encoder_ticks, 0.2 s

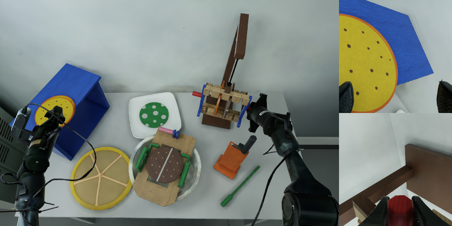R joints -5 96 -67 16 19 84, 470 -311 188, 74 3 -68, -67 22 -71, 17. L joints 20 66 -49 -48 13 -1, 366 385 301, 90 18 -39, 42 -59 69, 69. Camera -2 -11 944, 51 2 -86, 0 -100 -2
1988,3139,1281,2234,2269,3004,17,2280,2798,1488,1503,2192,2034,69

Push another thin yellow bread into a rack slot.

1988,3139,1281,2234,2269,3004,0,2360,2858,1387,1456,2355,2223,70
